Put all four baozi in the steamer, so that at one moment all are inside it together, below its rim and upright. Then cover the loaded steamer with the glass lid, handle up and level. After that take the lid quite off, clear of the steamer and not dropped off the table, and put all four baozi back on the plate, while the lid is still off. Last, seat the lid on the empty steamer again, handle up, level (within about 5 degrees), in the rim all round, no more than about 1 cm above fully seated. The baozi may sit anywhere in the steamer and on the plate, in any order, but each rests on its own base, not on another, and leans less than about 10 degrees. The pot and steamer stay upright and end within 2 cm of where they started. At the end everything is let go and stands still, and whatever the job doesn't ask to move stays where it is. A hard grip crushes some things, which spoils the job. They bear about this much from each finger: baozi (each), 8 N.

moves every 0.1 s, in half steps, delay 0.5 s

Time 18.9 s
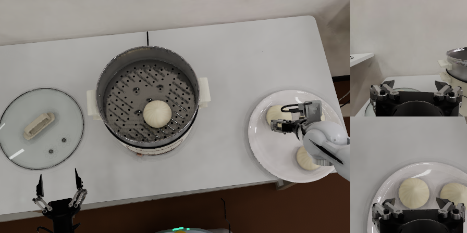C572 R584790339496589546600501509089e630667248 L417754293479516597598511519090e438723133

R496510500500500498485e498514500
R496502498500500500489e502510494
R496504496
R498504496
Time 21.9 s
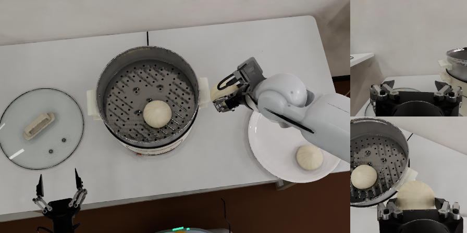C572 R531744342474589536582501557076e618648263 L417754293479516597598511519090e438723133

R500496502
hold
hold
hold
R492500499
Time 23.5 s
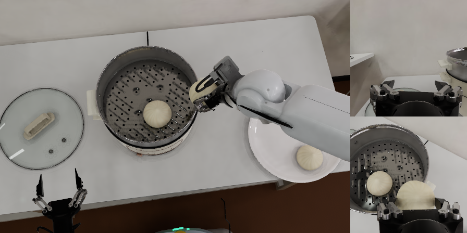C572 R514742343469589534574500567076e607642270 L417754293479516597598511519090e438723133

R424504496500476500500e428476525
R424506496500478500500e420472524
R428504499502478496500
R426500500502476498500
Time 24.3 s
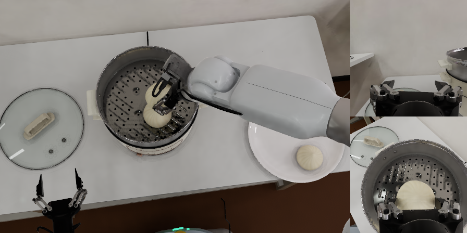C572 R484743341459589522548501587076e583634282 L417754293479516597598511519090e438723133

R448554500502494498500
R456570493498496498500
R472572494
R488566497
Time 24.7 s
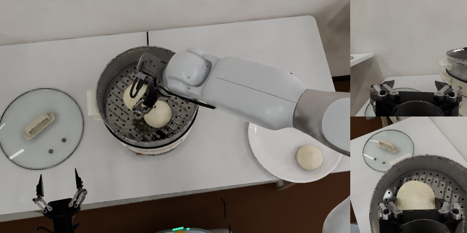C572 R469743340456589515534501594076e569634285 L417754293479516597598511519090e438723133

R500560498
R500548498
R500540498
R502528500e504526504
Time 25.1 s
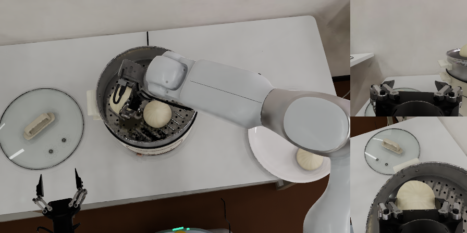C572 R459752340456589513529500596076e558639288 L417754293479516597598511519090e438723133

R502522500e506524504
R500518500
R502520500
R502520502
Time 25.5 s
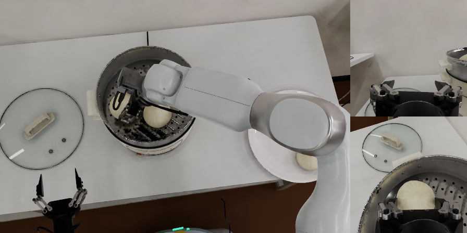C572 R458762340456589513529500596076e555645289 L417754293479516597598511519090e438723133

R502520502
R502520500
R502516500
R502510500500500500514
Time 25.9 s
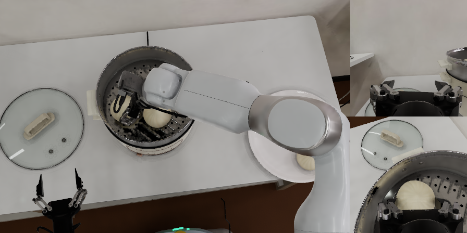C572 R458766340456589513528500596076e555649290 L417754293479516597598511519090e438723133

R502506500500500500514
R502506500500500500511
R504506500
R504506498
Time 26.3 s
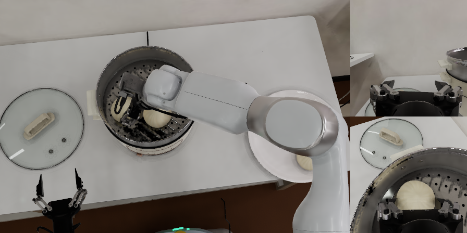C572 R458768340456589513529500596076e555651290 L417754293479516597598511519090e438723133

R504504500
hold
hold
hold
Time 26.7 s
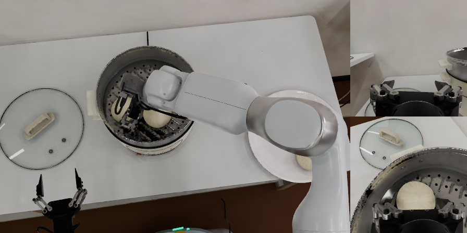C572 R458769340456589513528500596089e555651290 L417754293479516597598511519090e438723133

hold
hold
R500494500
R500486500
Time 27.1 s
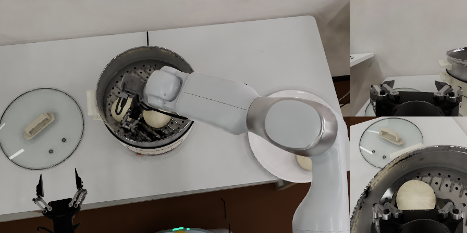C572 R458769340456589513528500596090e555651290 L417754293479516597598511519090e438723133

R500446500
R498408498
R514380497502502502500
R537378493
R559414490502508500500
R567448489502512500500
R570470481500512500500
R572482481500514500500
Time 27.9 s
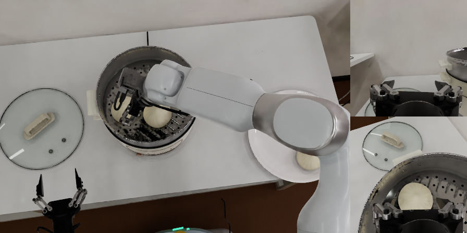C572 R460759339457589512529501596090e558645289 L417754293479516597598511519090e438723133

R574490482500516500500e548456470
R574496478498518502500e541452467
R578494482500518498500
R578496482500518498500
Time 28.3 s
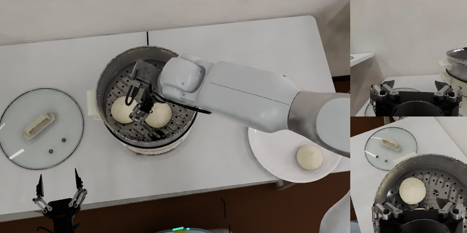C572 R470745337457589516534500594090e570634285 L417754293479516597598511519090e438723133

R574496480500518500500
R574496480500518502500e547472463
R574496480500518502500e543470461
R578496482500518498500
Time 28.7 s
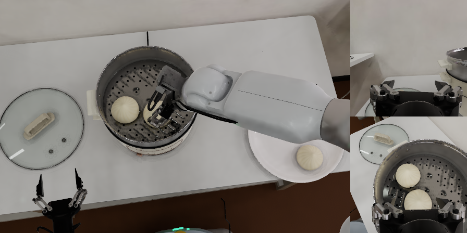C572 R484743334459589520545500589090e580627280 L417754293479516597598511519090e438723133

R574498480500518500500
R572500479500518500500
R574504478500518500500
R572506479500518500500
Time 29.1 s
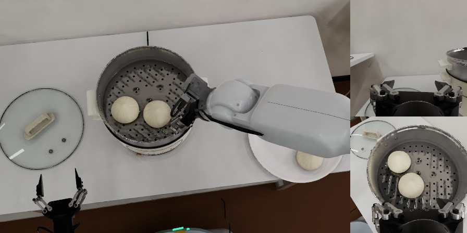C572 R499743330462589525556501583090e591623273 L417754293479516597598511519090e438723133

R572510479500518502500e545498461
R570512479500518502500
R570518479500518500500
R568522479500518500500
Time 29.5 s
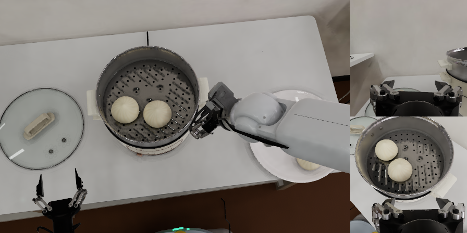C572 R514744327466589530566500575090e600621266 L417754293479516597598511519090e438723133

R568524479498518500500
R566526479498518502500
R564528481500518502500
R564532479500518500500
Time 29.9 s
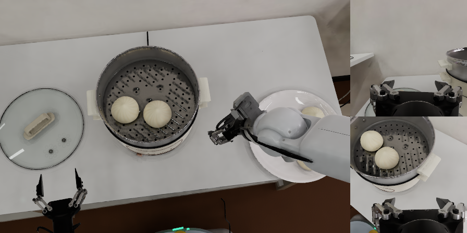C572 R528747323470589535575500566090e609622259 L417754293479516597598511519090e438723133

R562534481500518500500e547540463
R562534481500518500500e547544459
R562538477498520502500
R560538476498520502500
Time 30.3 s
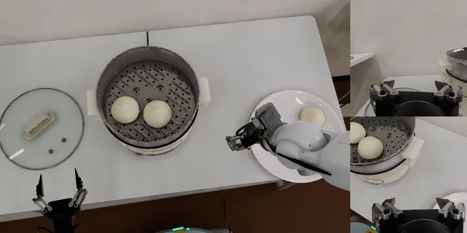C572 R542752320474589538583500556090e617626253 L417754293479516597598511519090e438723133

R562538479498518502500
R562538479500518502500
R564536481500520500500
R566536481498520500500
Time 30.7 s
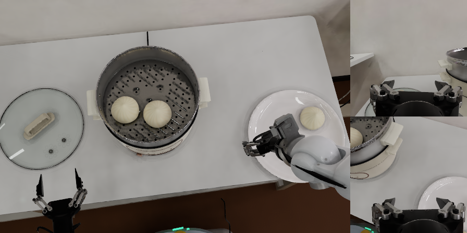C572 R555759317480589541589499546090e625632246 L417754293479516597598511519090e438723133

R563536483500518500500e532544448
R565534485500518500500e532548444
R564538481500520502500
R565536483500520502500
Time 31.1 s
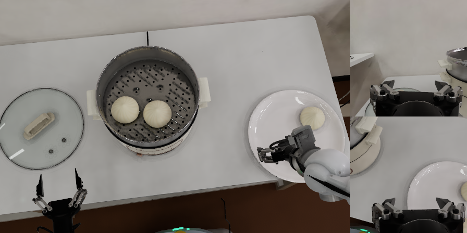C572 R567766313485589543594500534090e631638239 L417754293479516597598511519090e438723133

R566538479498518502500
R565536483500514500500
R559532486500512500500
R539520491500508502500e511530461
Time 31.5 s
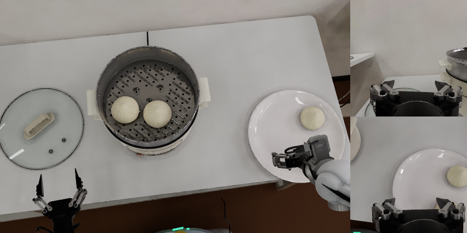C572 R580773310490589545597499522090e636646231 L417754293479516597598511519090e438723133

R530514496e511532457
R530514496
R530514496
R524510498
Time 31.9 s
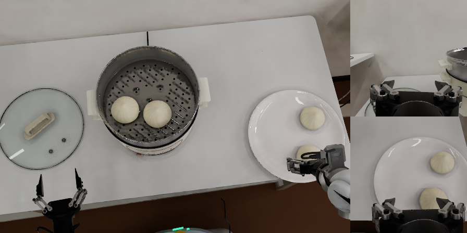C572 R592781306495589545599500512090e640652222 L417754293479516597598511519090e438723133

R518508499
R514506501e501514482
R512504499
R512506497500502500500
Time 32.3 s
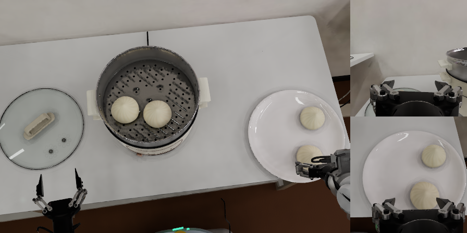C572 R599785304495589545599500510090e641658215 L417754293479516597598511519090e438723133

R512508497
R512506497
R508504497
hold
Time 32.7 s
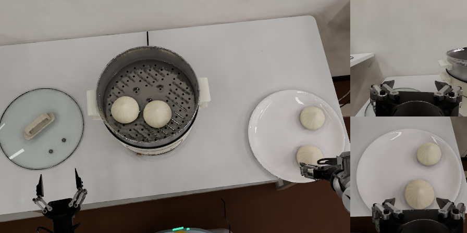C572 R603786304495589545600500510090e642662209 L417754293479516597598511519090e438723133

hold
hold
R500508506
R499516510
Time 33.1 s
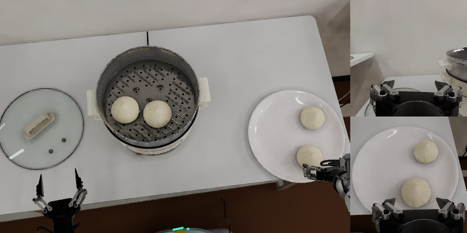C572 R605788303496589545600500509090e642664207 L417754293479516597598511519090e438723133

R505540514496496494500
R504562522496496494500
R499578518494494496500
R497568510494494498500
R495552510496496498500
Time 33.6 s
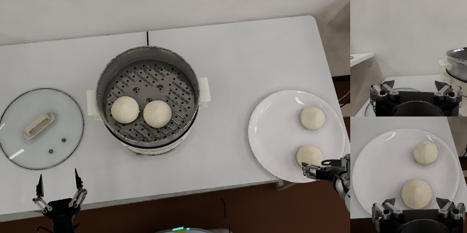C572 R605788304495588547600502507090e641661213 L417754293479516597598511519090e438723133

R496528506498498498484
R496512500498498500484
R498502500500500500488e502504496
hold
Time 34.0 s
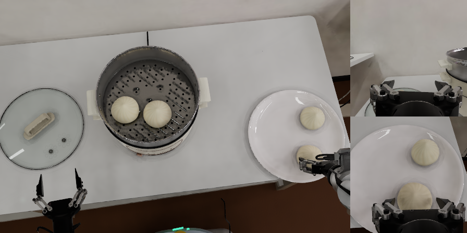C572 R606798310496588547600501507090e635653237 L417754293479516597598511519090e438723133

hold
hold
hold
R498488498
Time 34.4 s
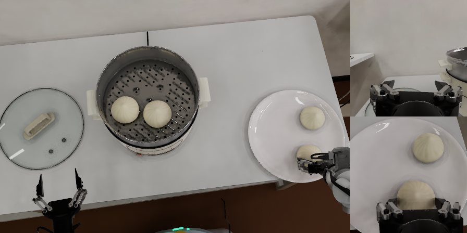C572 R605803311496589546600500509077e632655243 L417754293479516597598511519090e438723133

R498476498
R494432506
R487394513
R457378535506496502500e536500392
R434382547508492505500e524512422
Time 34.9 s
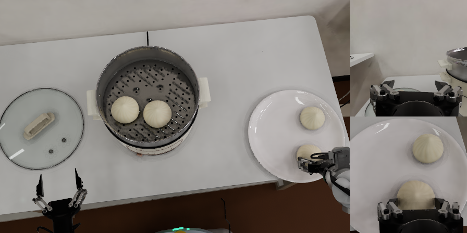C572 R605803311496589546600500509075e633655242 L417754293479516597598511519090e438723133

R426410549508492505500
R433436543506490502500
R435454535502488500500
R435456533502488500500
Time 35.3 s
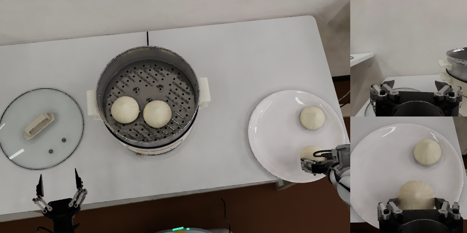C572 R604791309497591542599498510075e637652232 L417754293479516597598511519090e438723133

R433458533502488500500e485484537
R433460531502488500500e485486537
R434464529502488500500
R434464527502488500500
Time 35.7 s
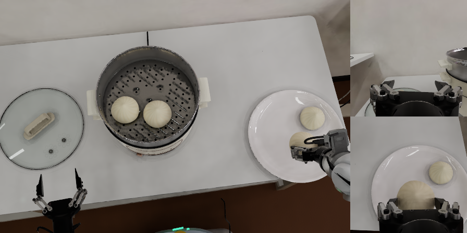C572 R591776315493589544599500516075e638651227 L417754293479516597598511519090e438723133

R434462527502488500500
R434462527500486500500
R434462529500486498500
R435460533502488498500
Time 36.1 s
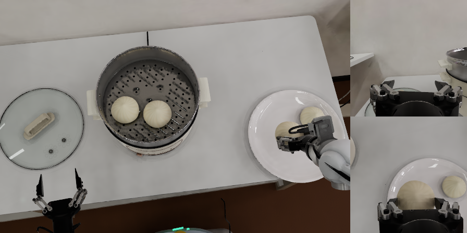C572 R579769321489589544597500523075e635647234 L417754293479516597598511519090e438723133

R435460533504488498500
R435460531502488500500
R435460531502488500500
R435460533502490500500
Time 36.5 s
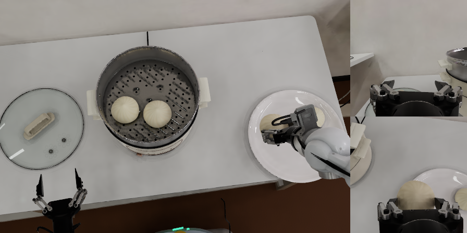C572 R566762325485589542595501531075e631643243 L417754293479516597598511519090e438723133

R433460533502490500500
R439462531502488500500
R458472523502492500500
R468476520
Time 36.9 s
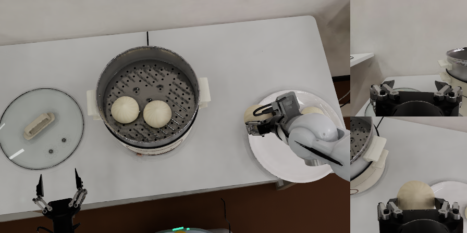C572 R554756330483589541592500538075e624638251 L417754293479516597598511519090e438723133

R469478518502498500500
R468478520e468472520
R475480516502496500500e469470516
R481482515
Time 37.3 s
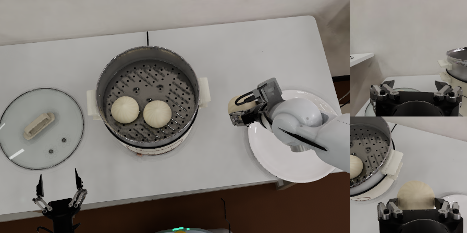C572 R542749334480589540590501544075e618634257 L417754293479516597598511519090e438723133

R483484513
R485488511
R485486513
R485486513e477478508
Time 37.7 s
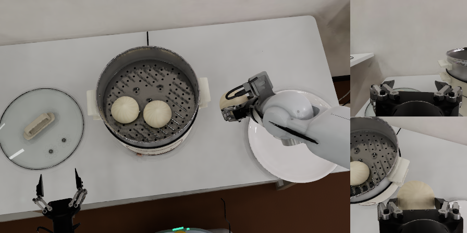C572 R537746337479589539589501546075e614631260 L417754293479516597598511519090e438723133

R485486511502498500500e475474508
R493488510
R497492508
R499496508
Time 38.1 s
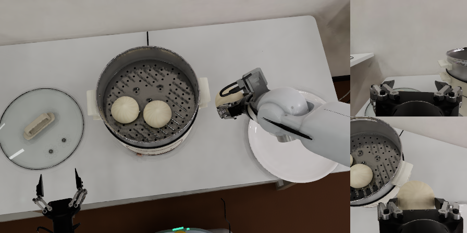C572 R534745338479589539588501547075e610628262 L417754293479516597598511519090e438723133

R498494506
R500496506
R498496506
R498496504
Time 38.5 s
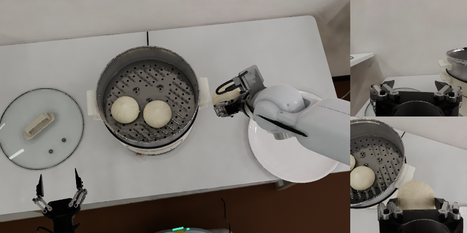C572 R532743339478589539588501547075e607625263 L417754293479516597598511519090e438723133

R500496502
R500498502
hold
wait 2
R498500502
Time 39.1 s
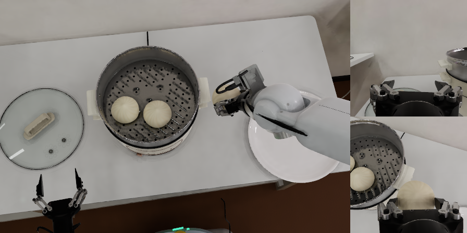C572 R532743339478589540588500547075e607625264 L417754293479516597598511519090e438723133

R494500502
R467500512
R442502522
R428502527
R428504525
R426504524
R426504524
R426506524
R428506525
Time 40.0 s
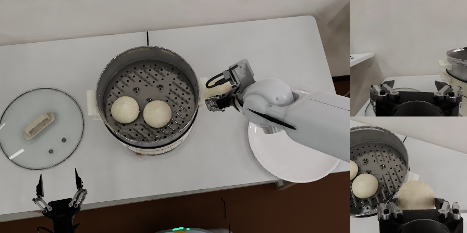C572 R525742343478589540588501547075e601625268 L417754293479516597598511519090e438723133

R426504524
R426504524
R426504524
R426506522
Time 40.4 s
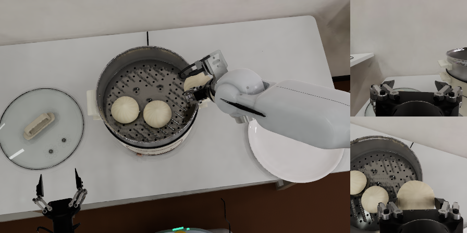C572 R511742348478589540588501547075e590626275 L417754293479516597598511519090e438723133

R426504522e448538526
R424504522e452548526
R424510524
R424516524
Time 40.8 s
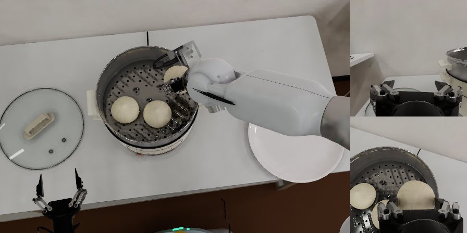C572 R497742354478589540588501547075e578628281 L417754293479516597598511519090e438723133

R426516522
R435536515e452566518
R445554512e462580519
R453574506
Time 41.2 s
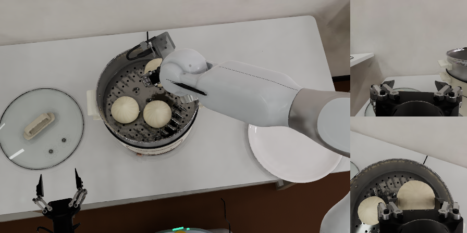C572 R483742359478589540588500547075e567634285 L417754293479516597598511519090e438723133

R472572502
R484566497
R496558494
R498548496e498544504
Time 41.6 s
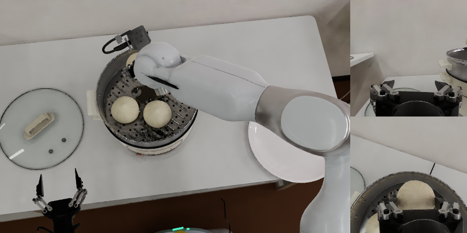C572 R471746365478589541588499547075e557642289 L417754293479516597598511519090e438723133

R498538496e502542502
R498528494
R502522498
R502518500
